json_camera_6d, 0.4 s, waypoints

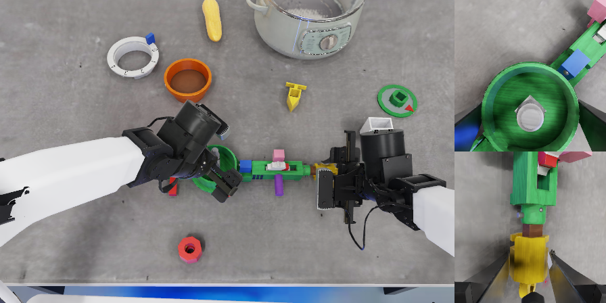R 199 41 749, -28 -7 96, 1 -100 -7, 34. L -25 25 728, 34 8 94, 71 63 -31, 84. Camera 706, 2 -46 -89
{"right": {"position": [0.199, 0.041, 0.749], "rotation": [-0.961, 0.008, -0.276, 0.011, -0.998, -0.065], "gripper": 0.034}, "left": {"position": [-0.025, 0.025, 0.728], "rotation": [0.614, -0.774, -0.152, 0.713, 0.627, -0.314], "gripper": 0.084}}

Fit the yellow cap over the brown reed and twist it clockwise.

{"right": {"position": [0.193, 0.039, 0.749], "rotation": [-0.962, 0.000, -0.271, 0.019, -0.998, -0.066], "gripper": 0.000}, "left": {"position": [-0.025, 0.025, 0.728], "rotation": [0.615, -0.774, -0.151, 0.713, 0.627, -0.314], "gripper": 0.043}}
